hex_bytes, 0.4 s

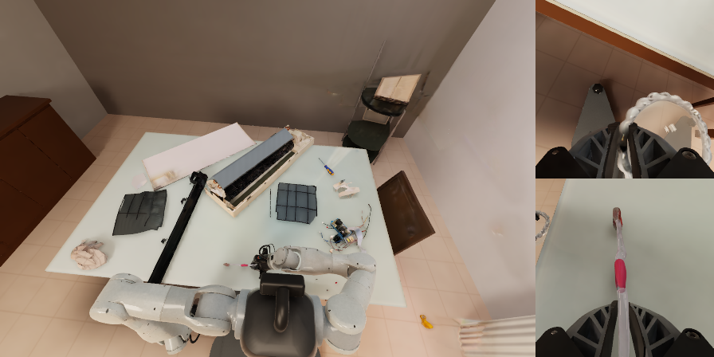R -49 1128 336, -65 75 10, 11 -4 99, 9. L -288 1209 171, 18 82 54, 93 -32 17, 7. Camera 1176, 2 77 64, 100 -2 0

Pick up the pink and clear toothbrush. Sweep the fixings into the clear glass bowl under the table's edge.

797B5381B2BD8ACD05FFFA30950532759791944FFF
